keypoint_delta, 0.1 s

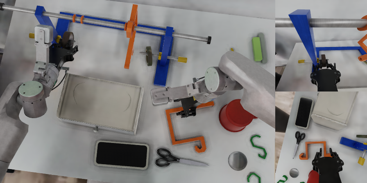R 127 1045 232, -33 94 -6, -17 0 99, 35. L -226 1024 424, 17 53 83, 99 -6 -16, 18. Camera 1100, 0 97 26, 100 0 0

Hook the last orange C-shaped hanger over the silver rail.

R500500500499500505501500496 L501502499481503502517500496
